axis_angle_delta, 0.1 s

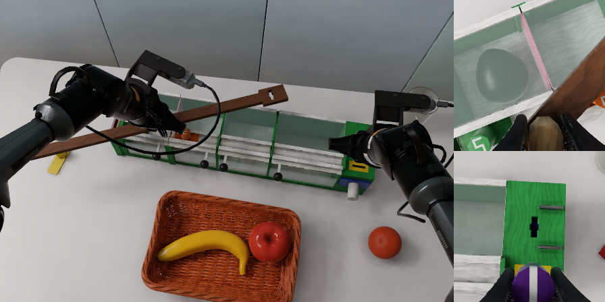R 401 -248 178, 44 -3 -90, -1 -100 3, 22. L 422 150 163, 30 -15 -94, -38 -92 3, 18. Camera 20 -35 939, 41 5 -91, 12 -99 0

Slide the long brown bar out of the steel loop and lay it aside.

right position: 0.0 0.0 0.0; gripper: 1.0
left position: 0.2 3.9 0.5; rotation: 0.12 -0.28 0.95 5.6; gripper: 0.4
